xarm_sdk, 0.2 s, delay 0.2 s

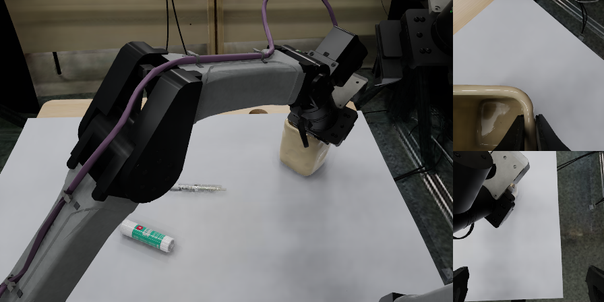R 268 -279 310, 46 -1 -89, -3 -100 0, 90. L 400 -238 102, 43 -42 -80, -70 -71 0, 8. Camera -126 -25 578, 71 -3 -70, -4 -100 0
right.set_servo_cartesian([267.8, -279.0, 309.7, 180.0, -27.3, -1.7])
right.set_gripper_position(850)
left.set_servo_cartesian([399.7, -238.3, 101.5, -179.9, -36.7, -44.6])
left.set_gripper_position(72)

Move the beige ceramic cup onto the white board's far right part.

right.set_servo_cartesian([267.9, -279.0, 309.7, 180.0, -27.3, -1.7])
left.set_servo_cartesian([399.9, -238.7, 100.0, -179.6, -36.4, -45.0])
left.set_gripper_position(305)
